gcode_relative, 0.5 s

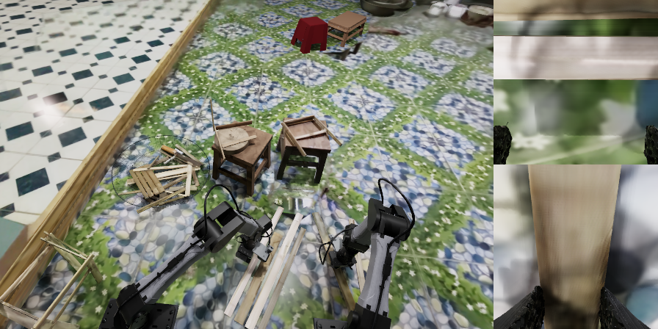R 299 -403 -261, -3 0 -100, 23 -97 -1, 38. L 319 2 -245, 0 1 -100, -91 40 0, 89. Camera -87 15 843, 65 2 -76, 8 -100 3

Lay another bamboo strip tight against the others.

T1 G91 G1 X0.6 Y-0.5 Z0.4 A0.0 B0.4 C0.0 S24.7
T2 G91 G1 X-0.3 Y0.0 Z-0.1 A0.0 B0.0 C0.0 S89.1
